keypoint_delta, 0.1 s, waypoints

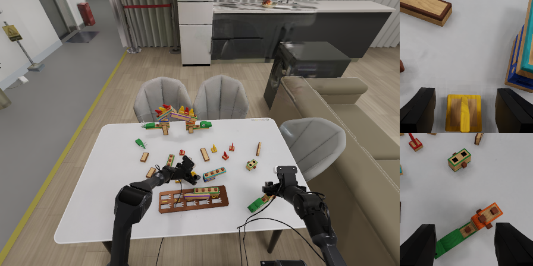R 310 675 353, 1 74 67, 100 -1 1, 50. L -30 884 530, 56 71 44, 62 -1 -78, 53. Camera 907, 0 72 69, 100 0 0

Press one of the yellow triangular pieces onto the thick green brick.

R500500500496500500505500500 L499500502497500503503500497
